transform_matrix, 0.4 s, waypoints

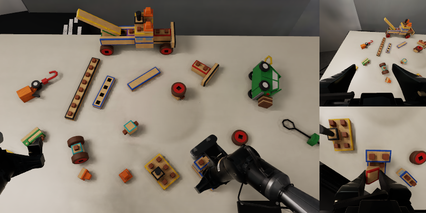R 173 -156 75, 9 8 -99, 59 -80 -1, 31. L 197 327 264, 76 9 -65, 11 -99 0, 100. Camera 9 5 865, 43 -1 -90, 0 -100 1
right matrix: 0.798 0.595 0.093 0.173 0.590 -0.804 0.080 -0.156 0.123 -0.009 -0.992 0.075; gripper: 0.031
left matrix: 0.642 0.111 0.759 0.197 0.070 -0.994 0.087 0.327 0.764 -0.002 -0.646 0.264; gripper: 0.100

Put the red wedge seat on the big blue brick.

right matrix: 0.794 0.597 0.112 0.178 0.590 -0.802 0.092 -0.148 0.145 -0.007 -0.989 0.074; gripper: 0.019
left matrix: 0.643 0.110 0.758 0.197 0.070 -0.994 0.085 0.328 0.763 -0.002 -0.647 0.264
